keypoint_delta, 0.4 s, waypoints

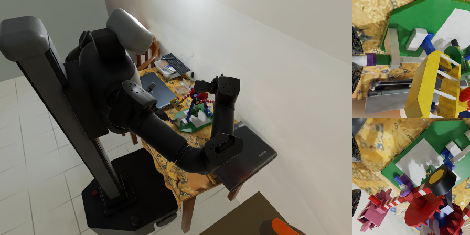R 217 744 760, 6 89 45, 19 -45 87, 37. L -53 893 793, 80 44 -39, 26 -86 -44, 15. Camera 959, 0 74 67, 100 0 0

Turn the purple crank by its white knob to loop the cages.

R500500500499502496501498504 L509490484499502500502495496
